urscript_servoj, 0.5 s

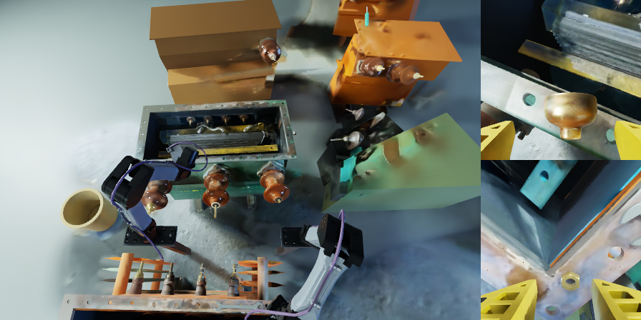R joints 152 96 65 -57 0 21, -259 -185 841, -2 2 -100, 76 65 0, 38. L joints -28 102 40 1 -37 -46, 349 250 780, 62 35 -70, 46 -89 -3, 71. Camera -145 -42 1767, 45 0 -89, 1 -100 1
servoj([2.6464, 1.6737, 1.1282, -0.9940, 0.0036, 0.3669]) # right
rq_move(152) # right
servoj([-0.4926, 1.7885, 0.7017, 0.0137, -0.6403, -0.7960]) # left
rq_move(61) # left

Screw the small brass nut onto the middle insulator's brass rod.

servoj([2.6409, 1.7018, 1.0755, -0.9510, 0.0032, 0.3813]) # right
rq_move(167) # right
servoj([-0.4555, 1.8542, 0.7298, 0.0915, -0.5974, -0.7467]) # left
rq_move(71) # left
